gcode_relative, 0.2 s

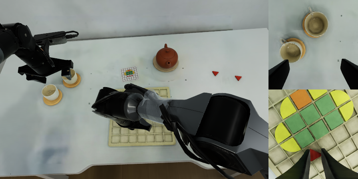R 278 40 20, 18 -18 -97, -51 -86 7, 19. L 411 288 120, 17 -2 -98, 6 -100 3, 83. Camera 20 -2 630, 54 4 -84, -3 -100 -7

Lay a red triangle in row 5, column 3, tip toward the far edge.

T1 G91 G1 X0.0 Y1.1 Z0.7 A0.7 B-0.3 C0.0 S30.4
T2 G91 G1 X0.0 Y0.0 Z0.0 A0.0 B0.0 C0.0 S83.7
